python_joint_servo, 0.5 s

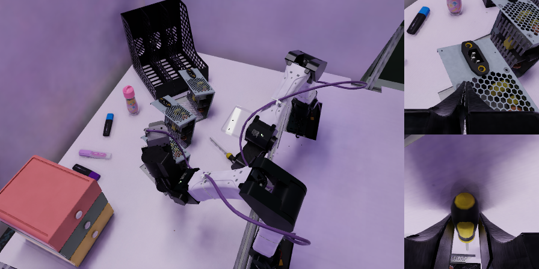R joints 72 117 81 -55 6 -78, 160 19 12, 10 -6 -99, 49 87 -1, 26. L joints -8 91 48 27 44 11, 409 138 169, 60 -78 -20, -79 -61 0, 0. Camera 84 595 942, 21 -57 -80, -94 -35 0
right.servo_j([1.260, 2.036, 1.406, -0.968, 0.111, -1.361])
right.gripper.move(0.026)
left.servo_j([-0.135, 1.580, 0.837, 0.473, 0.770, 0.190])
left.gripper.move(0.000)

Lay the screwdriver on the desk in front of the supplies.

right.servo_j([1.260, 2.040, 1.413, -0.984, 0.102, -1.362])
right.gripper.move(0.000)
left.servo_j([-0.133, 1.586, 0.835, 0.470, 0.769, 0.190])
